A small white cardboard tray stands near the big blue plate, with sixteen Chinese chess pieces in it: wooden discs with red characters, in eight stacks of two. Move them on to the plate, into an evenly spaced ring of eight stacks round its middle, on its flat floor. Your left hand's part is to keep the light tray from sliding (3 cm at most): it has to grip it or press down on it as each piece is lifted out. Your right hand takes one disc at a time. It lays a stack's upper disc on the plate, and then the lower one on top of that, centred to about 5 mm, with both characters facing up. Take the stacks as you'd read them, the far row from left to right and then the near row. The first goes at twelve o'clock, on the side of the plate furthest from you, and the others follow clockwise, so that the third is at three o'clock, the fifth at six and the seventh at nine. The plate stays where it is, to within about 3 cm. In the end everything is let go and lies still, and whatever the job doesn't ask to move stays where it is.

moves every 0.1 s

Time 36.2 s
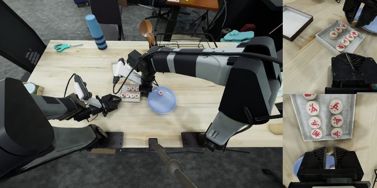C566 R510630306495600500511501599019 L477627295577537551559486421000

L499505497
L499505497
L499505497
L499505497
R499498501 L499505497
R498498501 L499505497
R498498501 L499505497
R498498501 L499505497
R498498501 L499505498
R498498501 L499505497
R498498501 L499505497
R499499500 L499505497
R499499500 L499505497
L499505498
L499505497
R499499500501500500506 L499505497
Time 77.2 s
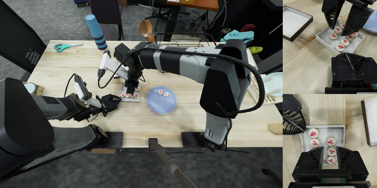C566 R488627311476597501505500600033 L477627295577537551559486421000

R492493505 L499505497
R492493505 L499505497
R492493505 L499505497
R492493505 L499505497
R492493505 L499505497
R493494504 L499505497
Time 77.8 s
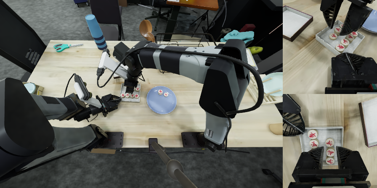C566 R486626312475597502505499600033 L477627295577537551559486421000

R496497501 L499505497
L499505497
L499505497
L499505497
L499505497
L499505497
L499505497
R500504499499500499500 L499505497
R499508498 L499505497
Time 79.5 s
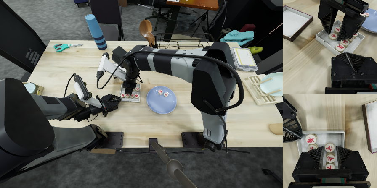C566 R485631312477597501505500600033 L477627295577537551559486421000

L499505497
L499505497
L499505498
L499505497
L499505497
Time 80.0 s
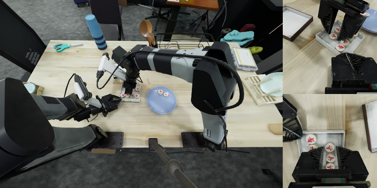C566 R485631312477597500505501600033 L477627295577537551559486421000

R500500500500500500483 L499505497
R500500500500500500483 L499505497
R500500500500500500492 L499505497
R500500499500500500494 L499505497
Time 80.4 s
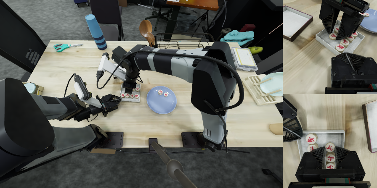C566 R485631312477597500505501600023 L477627295577537551559486421000

R500500500500500500494 L499505497
R500500500500500500494 L499505497
R499488501502500502504 L499505497
R497477503504500505500 L499505497
R496469504505500506500 L499505497
R495461504506500508500 L499505497
R503456503507501508500 L499505497
R511455502507502508500 L499505497
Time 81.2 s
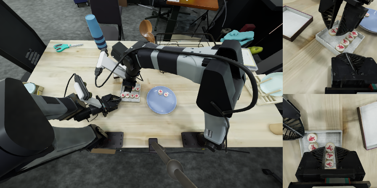C566 R484624312473596504505497600023 L477627295577537551559486421000

R533465497505503505500 L499505497
R552477493502505502500 L499505497
R573490491499507499500 L499505497
R583495491499508499500 L499505497
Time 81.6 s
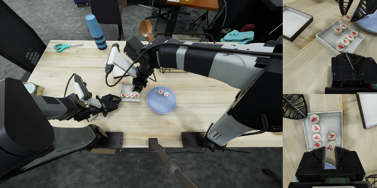C566 R501618309473596506511497599023 L477627295577537551559486421000

R587498487498507499500 L499505497
R586499485498505499500 L499505497
R577504484498504500500 L499505497
R570509482497502500500 L499505497
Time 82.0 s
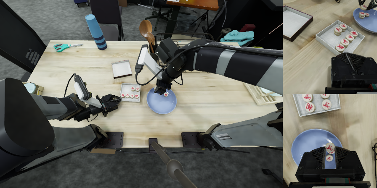C566 R529619306477597507522498597023 L477627295577537551559486421000

R553513483497500500500 L499505497
R539514485498499501500 L499505497
R521511488499497502500 L499505497
R510508492500497502500 L499505497
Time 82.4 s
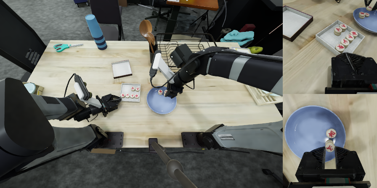C566 R541623303480598504524501597023 L477627295577537551559486421000

R503503495500497503500 L499505497
R502502494500498503500 L499505497
R502501494500499503500 L499505497
R503502494 L499505497
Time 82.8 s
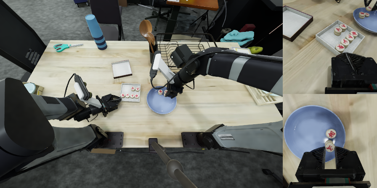C566 R541623304479598505523500597023 L477627295577537551559486421000

R503501494 L499505497
R503501494 L499505497
R502499495 L499505497
R500499498 L499505497
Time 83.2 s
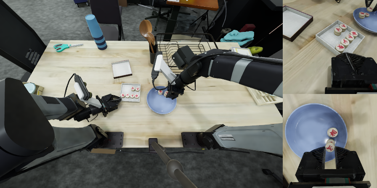C566 R541624302477597504522501597023 L477627295577537551559486421000

L499505497
L499505497
L499505497
L499505497
R501503501 L499505497
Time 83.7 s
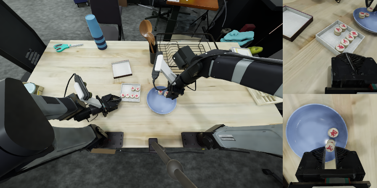C566 R541624302476597504522501598023 L477627295577537551559486421000

R501505502 L499505497
R501508501 L499505497
R500511500 L499505497
R501511499 L499505497
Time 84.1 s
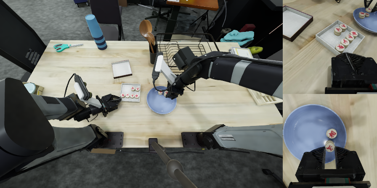C566 R541625303476597506522499598023 L477627295577537551559486421000

R501510498 L499505497
R501508498 L499505497
R501507498497500499500 L499505497
R501507498497500499500 L499505497
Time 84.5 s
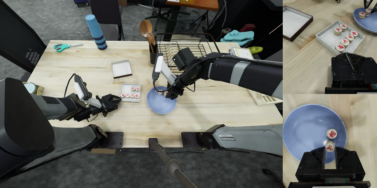C566 R541626303476597506522499598023 L477627295577537551559486421000

R501507498 L499505497
R501505499 L499505497
R500503499 L499505497
L499505497
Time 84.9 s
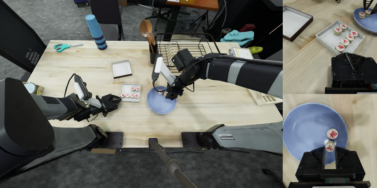C566 R542627303476597504522501598023 L477627295577537551559486421000

L499505497
L499505497
R500500500500500500515 L499505497
R500500500500500500515 L499505497
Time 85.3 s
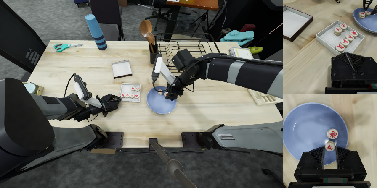C566 R542627303476597504522501598032 L477627295577537551559486421000

R500499501500500500509 L499505497
L499505497
L499505497
L499505497
R499491502503500501500 L499505497
R499483502506500502500 L499505497
R497475503506500502500 L499505497
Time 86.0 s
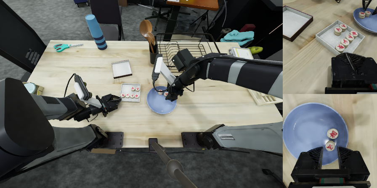C566 R542626302476597504522501598037 L477627295577537551559486421000

R495469503506500502500 L499505497
R480471508505498502500 L499505497
R466473514505497502500 L499505498
R445480516504495501500 L499505497
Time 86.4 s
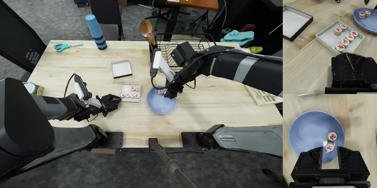C566 R535619304474596506518498598037 L477627295577537551559486421000

R435492514501495500500 L499505497
R427499514500496499500 L499505497
R424500516500496498500 L499505497
R427502517501497498500 L499505498
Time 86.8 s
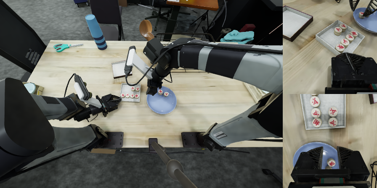C566 R514620307474596502509501600037 L477627295577537551559486421000

R431506516502497499500 L499505497
R448509513502498499500 L499505497
R460509510 L499505497
R478506506 L499505497
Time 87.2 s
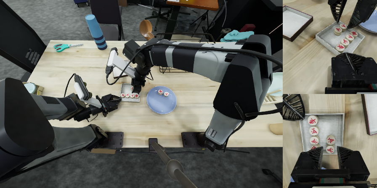C566 R495625311474597499504502600037 L477627295577537551559486421000

R488503504503501499500 L499505497
R493499504503501499500 L499505497
R493498504504501499500 L499505497
R493498504504501499500 L499505497
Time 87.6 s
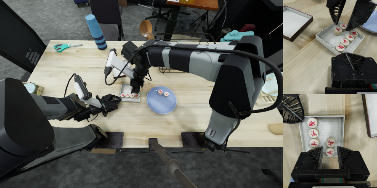C566 R494626311475597499505502600037 L477627295577537551559486421000

R494497504504501499500 L499505497
R493497504503500500500 L499505498
R493497504503500500500 L499505497
R494498503 L499505497
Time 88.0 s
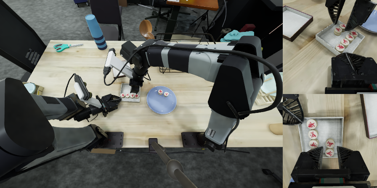C566 R493625312475597500505501600037 L477627295577537551559486421000

R497499502 L499505497
R499499502 L499505497
L499505497
L499505497
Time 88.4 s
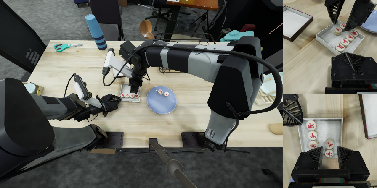C566 R492625312475597502505500600037 L477627295577537551559486421000

L499505497
L499505497
L499505497
R499502499 L499505498
R499505498499500499500 L499505497
R499508497 L499505497
R500510497 L499505497
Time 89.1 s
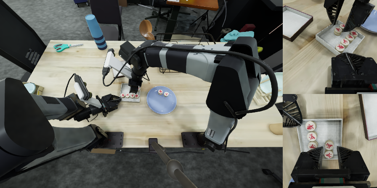C566 R492626312475597502505500600037 L477627295577537551559486421000

R500508497 L499505497
R501507497499500499500 L499505497
R502507496 L499505497
R503506496 L499505497
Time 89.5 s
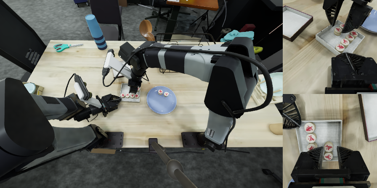C566 R491627313475597502505500600037 L477627295577537551559486421000

R502505496 L499505497
R502503496 L499505497
R502503496 L499505497
R502503496 L499505497
R503503497 L499505497
R503503497 L499505497
R503503497 L499505497
R503503497 L499505497
R503503497 L499505497
